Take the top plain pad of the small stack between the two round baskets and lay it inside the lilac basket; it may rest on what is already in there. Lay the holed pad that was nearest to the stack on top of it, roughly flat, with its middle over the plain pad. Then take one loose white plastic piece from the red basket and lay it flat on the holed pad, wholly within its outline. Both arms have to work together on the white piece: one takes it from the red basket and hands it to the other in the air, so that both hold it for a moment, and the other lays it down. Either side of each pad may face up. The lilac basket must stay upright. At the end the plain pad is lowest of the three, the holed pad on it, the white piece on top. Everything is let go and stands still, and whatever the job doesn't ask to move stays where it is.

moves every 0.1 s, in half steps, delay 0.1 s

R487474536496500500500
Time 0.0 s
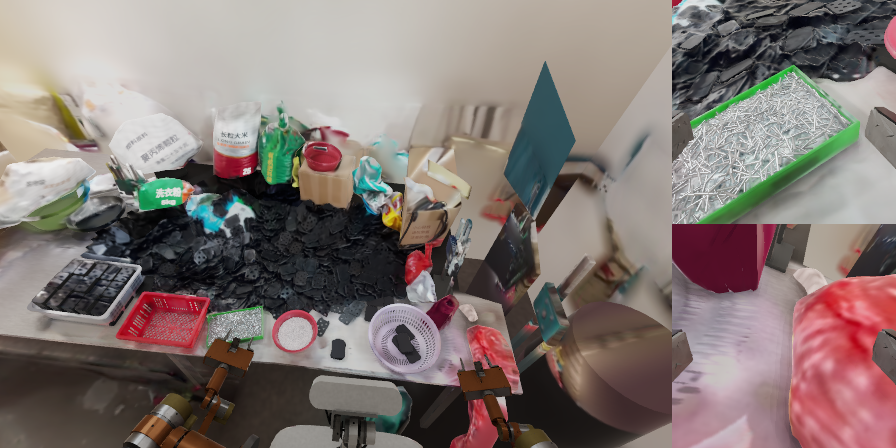C544 R635802374510539591595469503084e635783226 L406799395511537592593528478083e382787245

R469450572491498501500 L496496500
R458434589492496502500 L494496501
R454436586490496503500 L496498500
R446450561487498501500 L496498500
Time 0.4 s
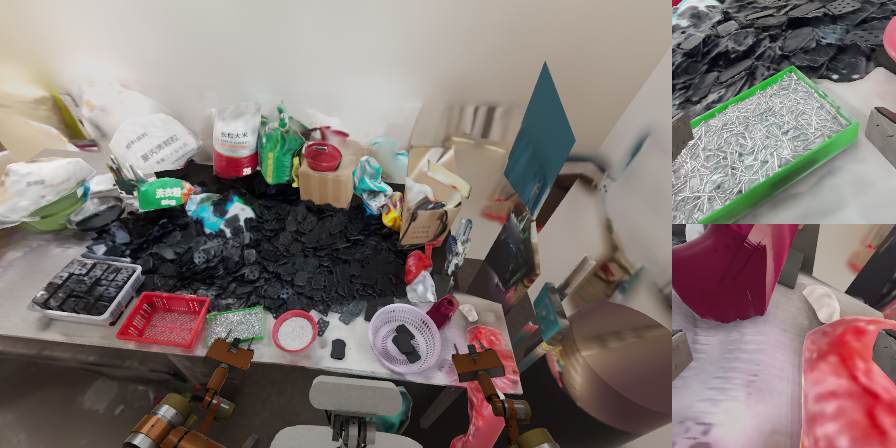C544 R629794388508547588595471506084e633792245 L406799395511537592593528478083e382787245

R438462540482496501500 L497498499
R445472529486496504500
R440482513483496503500
R431492497476496503500
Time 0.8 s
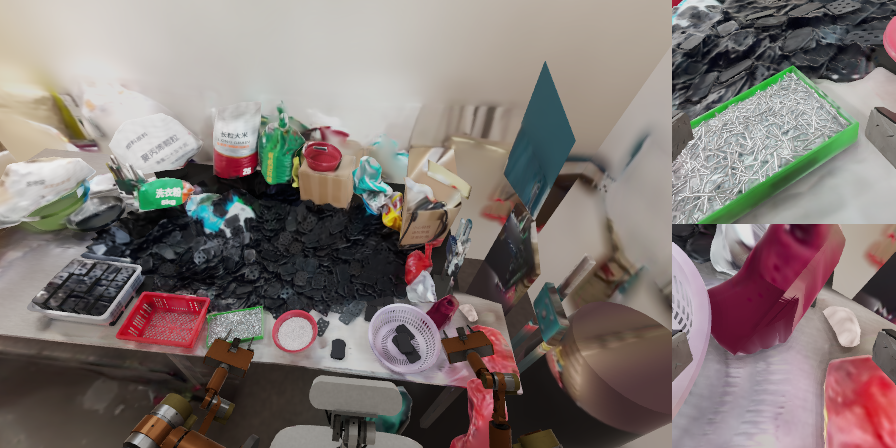C544 R618787396506558582596473512084e626797270 L406799395511537592593528478083e382787245

R425490496477496504500
R428496492477496504500
R428498489479494503500
R427494491479494503500
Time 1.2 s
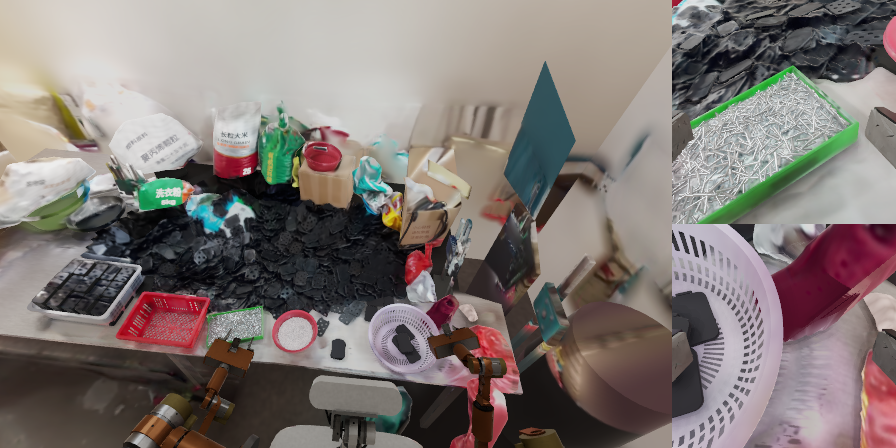C544 R603786394502571570596479519084e616797287 L406799395511537592593528478083e382787245

R452496494485498502500
R452496494486498504500
R437500489480496502500
R428496489479494503500
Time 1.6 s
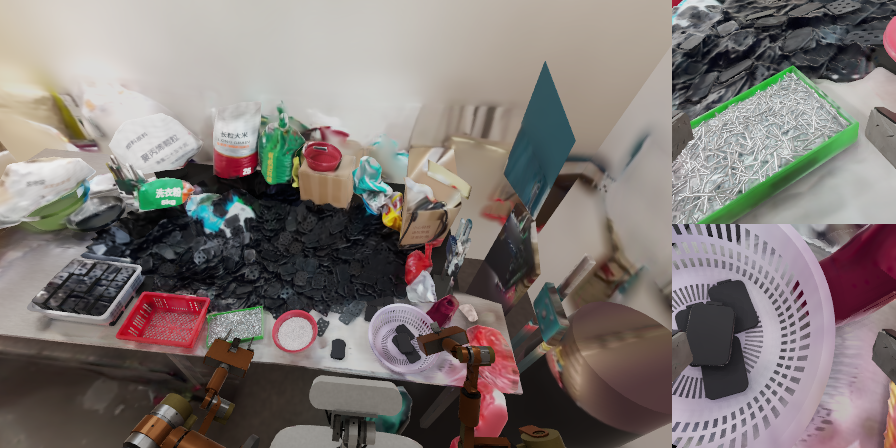C544 R591786392499580559596484524084e608795299 L406799395511537592593528478083e382787245

R455496495488498503500e479486538
R455496495487498501500e478486537
R439500488480496502500
R433496489479496503500
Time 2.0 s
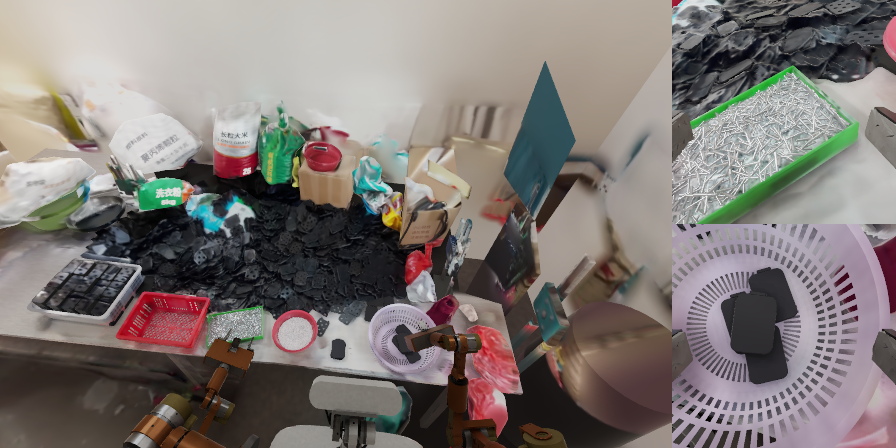C544 R580786390495588548595489528084e600792308 L406799395511537592593528478083e382787245

R454498493485498502500
R462496495489498502500
R463498492489498502500
R462496495489496502500e487486522
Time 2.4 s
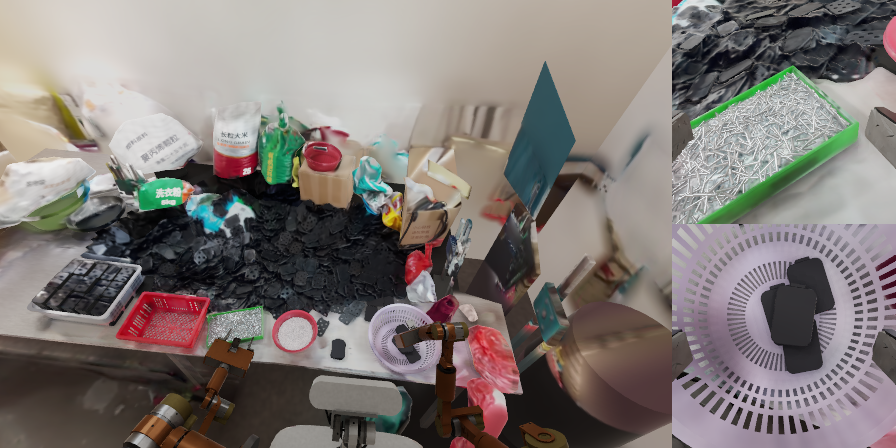C544 R570786388493592537595495531084e592788315 L406799395511537592593528478083e382787245

R472498496491498501500e494490520
R477498497494498501500
R482500497
R485500498497500499500
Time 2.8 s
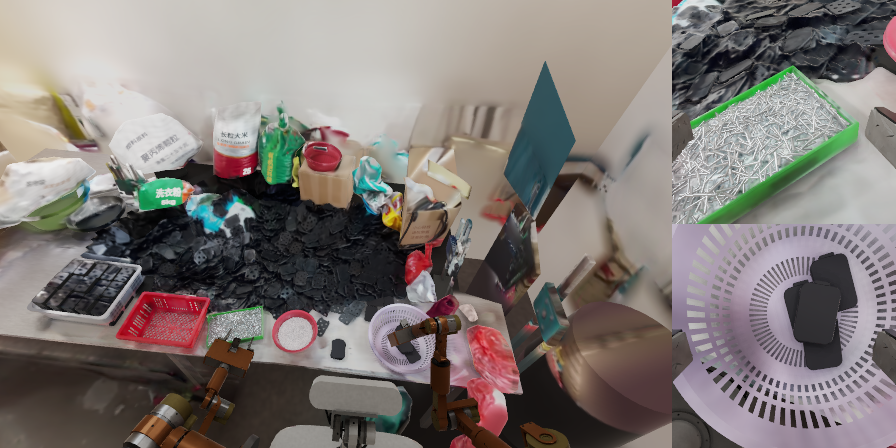C544 R564786387491594532594498533084e590785319 L406799395511537592593528478083e382787245

R487500498496500500500
R487500498
R489500497497500499500e506496510
R489500497e508496514
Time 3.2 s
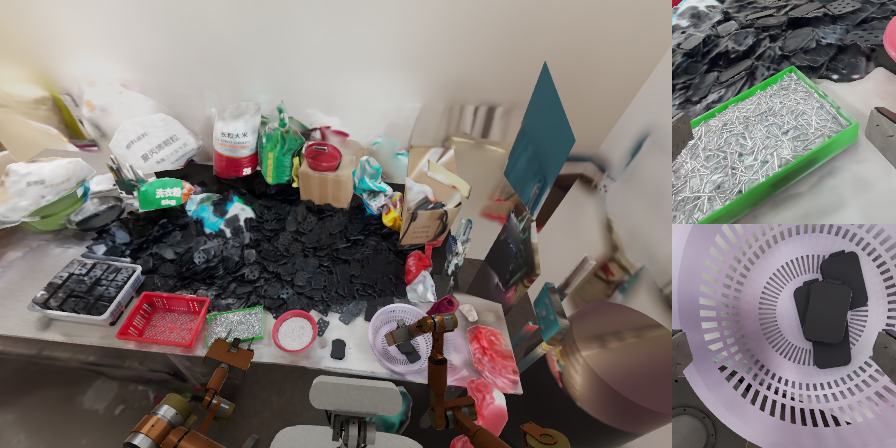C544 R561786387490595529594500533084e588785319 L406799395511537592593528478083e382787245

R493498500497498499500
R496498500
hold
hold
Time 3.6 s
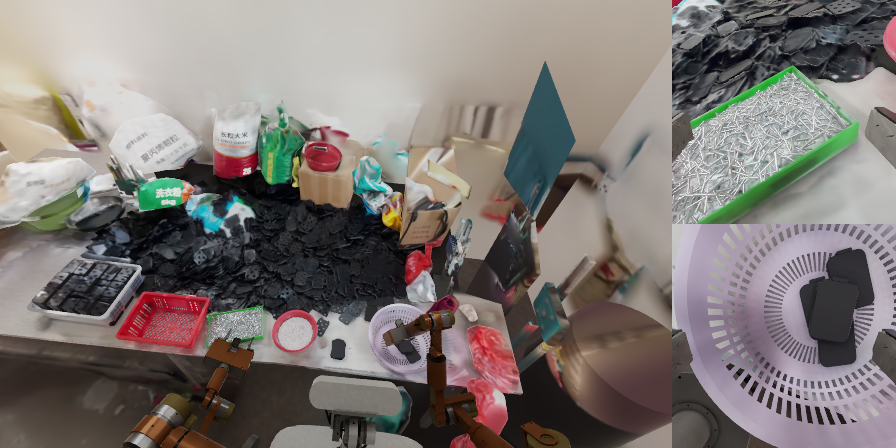C544 R560786386490596527594500534084e588784321 L406799395511537592593528478083e382787245

hold
R469508502500506500500
R442514505500512500500
R435512504500510500500
R438512505500510500493
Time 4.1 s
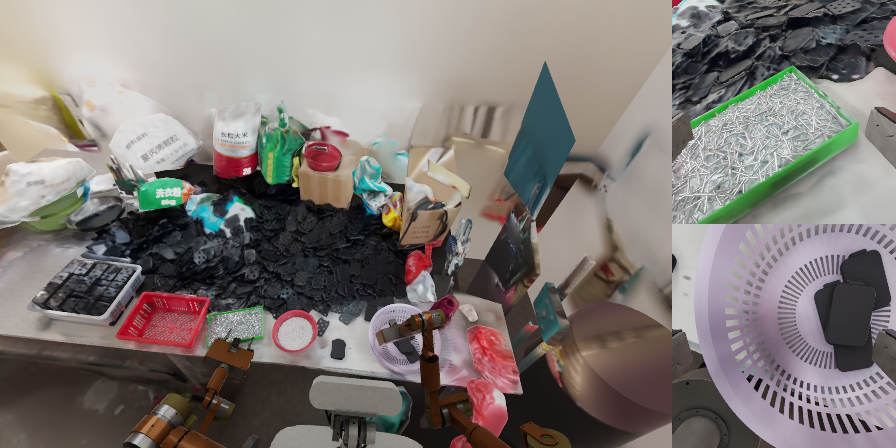C544 R551788387492596527596500528084e582783320 L406799395511537592593528478083e382787245

R431512506500510500493
R438512505497510499500e476488507
R440512506497512499495e480488510
R437514508500512500495
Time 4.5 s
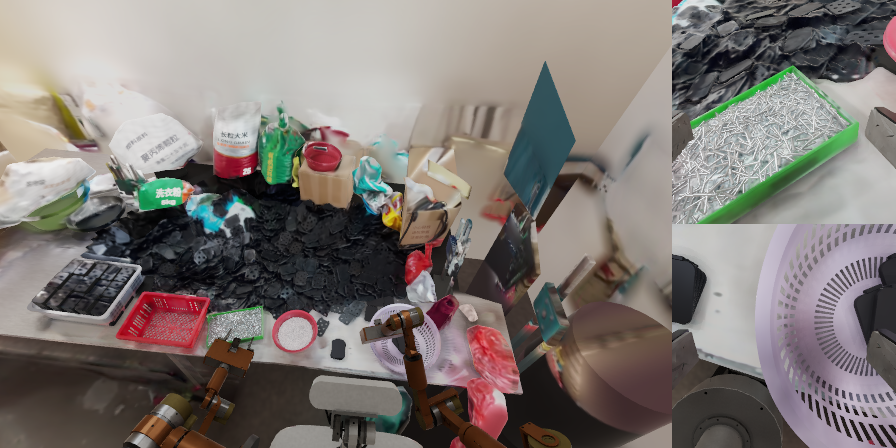C544 R538791389495596526598500519076e575780319 L406799395511537592593528478083e382787245

R438514505500510500500
R439520504499510498500
R436526506500510500500e477486504
R442524505500510500500e487488510
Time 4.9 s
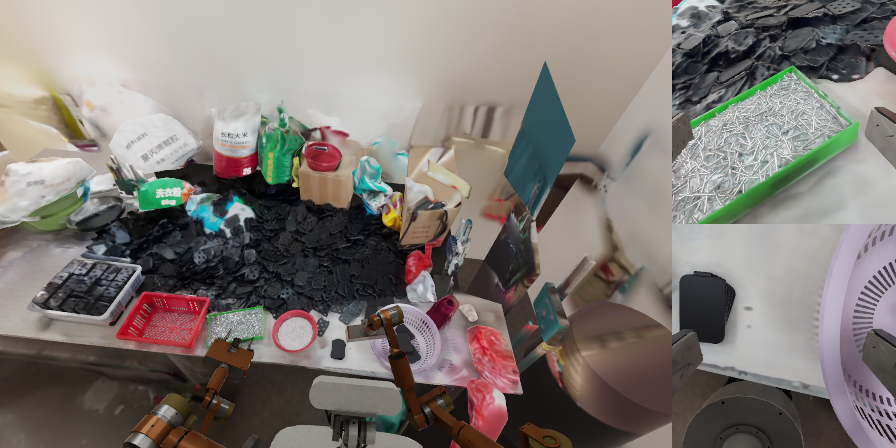C544 R524795390497596526599500511074e568778319 L406799395511537592593528478083e382787245

R448530506500508500500
R448538506500506500500
R450538502
R456536501499504498500e491492505
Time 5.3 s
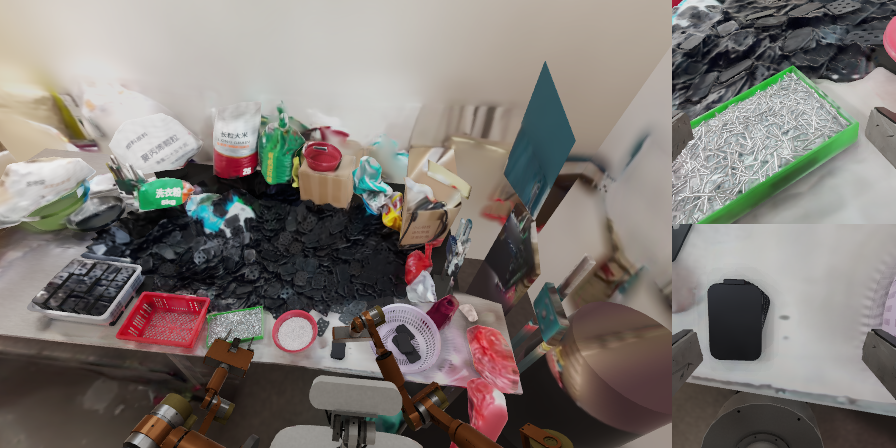C544 R515802391498597526600500506074e565776319 L406799395511537592593528478083e382787245

R464534503500506500500e497492511
R473528505
R476522503500504500500
R479520501
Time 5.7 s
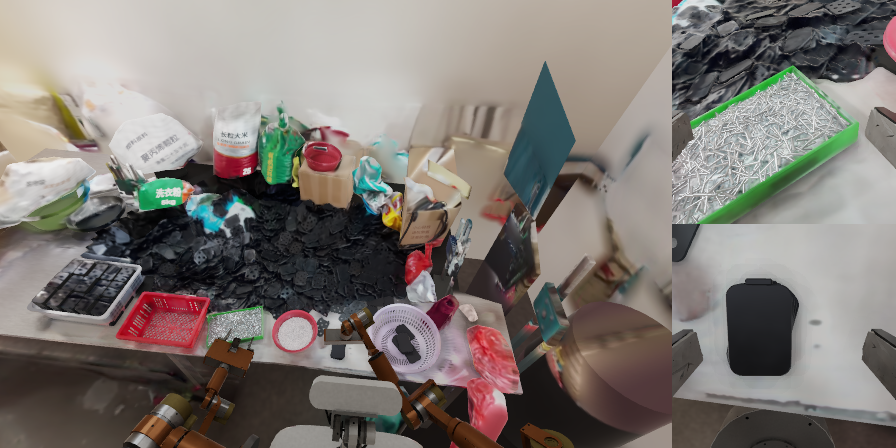C544 R508809392499597526600500503074e564775319 L406799395511537592593528478083e382787245

R487512501
R497510502e512500512
R498512501e515502514
R501512502
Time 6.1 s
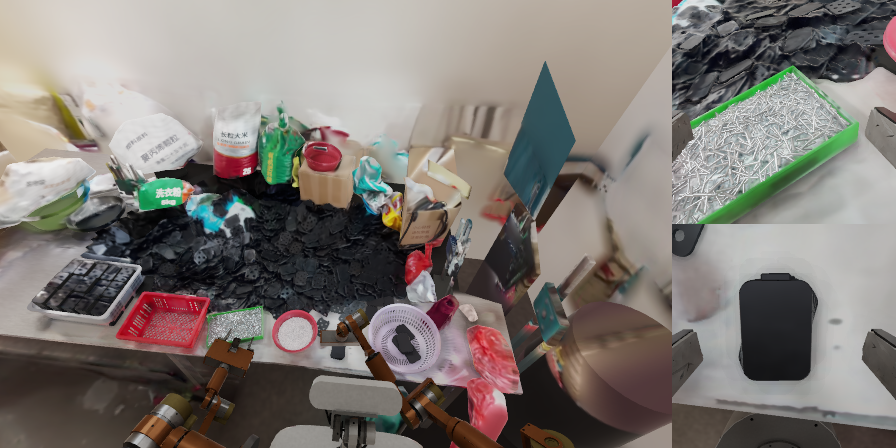C544 R505811391499597525600500502074e563774320 L406799395511537592593528478083e382787245

R500512500
R500510500
R500510500
R500510500
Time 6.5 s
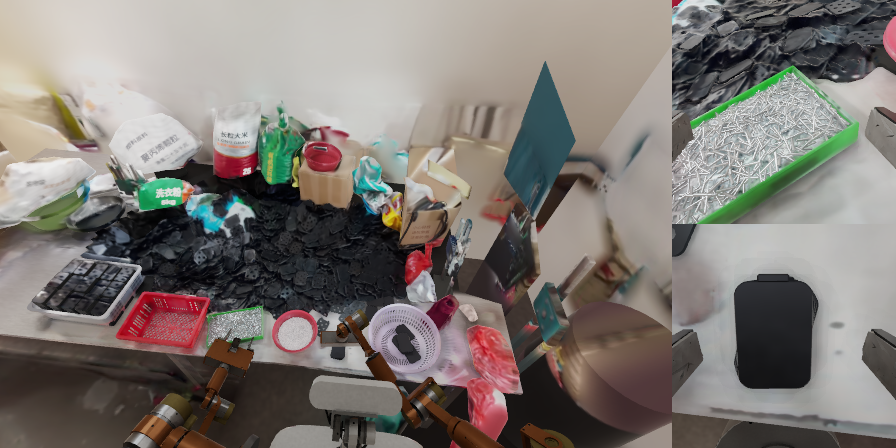C544 R505813392499597526600500502074e564775320 L406799395511537592593528478083e382787245

R500508500
Re509500511
Re509498511
hold
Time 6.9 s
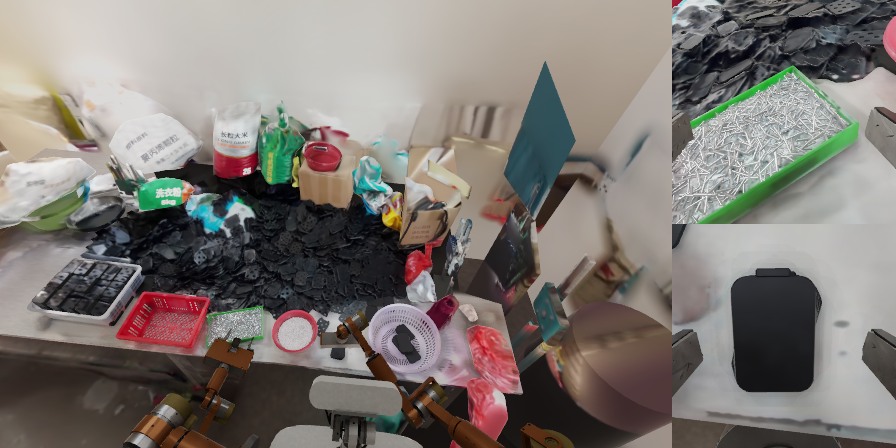C544 R505815391499597526600500502074e565775321 L406799395511537592593528478083e382787245

hold
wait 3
R497512502
R492522502
R494524501
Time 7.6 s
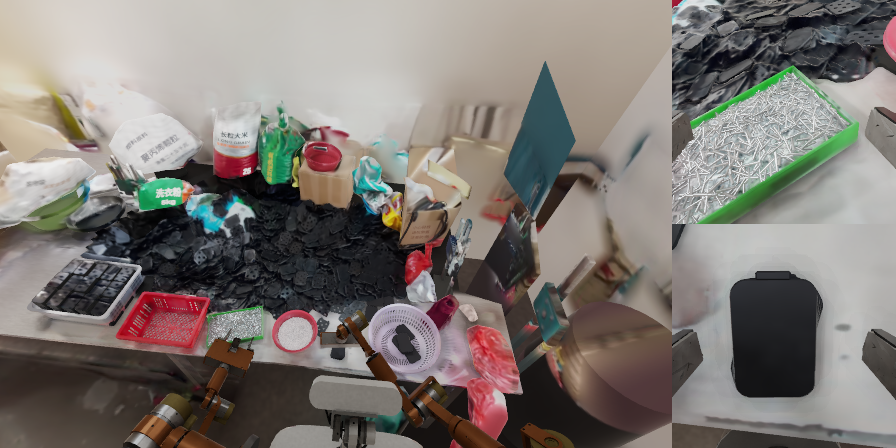C544 R505816392499597526600500502074e566775321 L406799395511537592593528478083e382787245

R494520501
R496512500
R498508501
R500510500
